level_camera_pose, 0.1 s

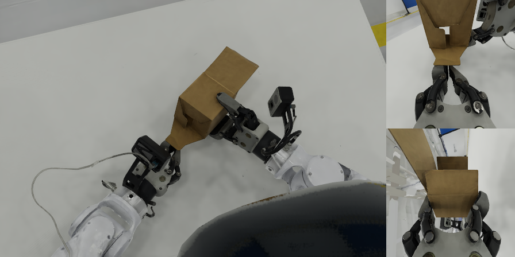R 46 895 300, -78 1 62, -16 97 -21, 93. L -34 943 237, 61 25 75, 78 -1 -63, 0. Camera 1025, 0 96 28, 100 0 0
R512724325422501562484597479093 L491736309561525575578499437000

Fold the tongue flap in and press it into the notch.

R512724325422501562484597479070 L494729312560526575578500437000
